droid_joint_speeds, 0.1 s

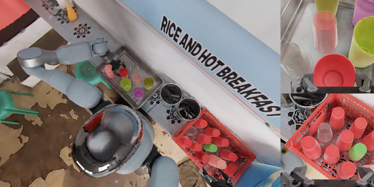R joints 4 -55 -36 126 48 -35 -73, 162 -452 333, 33 23 -91, 55 -83 -1, 92. L joints -22 17 86 -116 -26 14 55, 267 342 98, 13 -45 -88, -96 -28 1, 73. Camera 67 -34 1142, 16 16 -98, 69 -73 -1

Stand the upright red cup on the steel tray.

[0.00, 0.00, 0.00, 0.00, 0.00, 0.00, 0.00, 0.09, 0.00, 0.00, 0.00, 0.00, 0.00, 0.00, 0.00, 0.31]
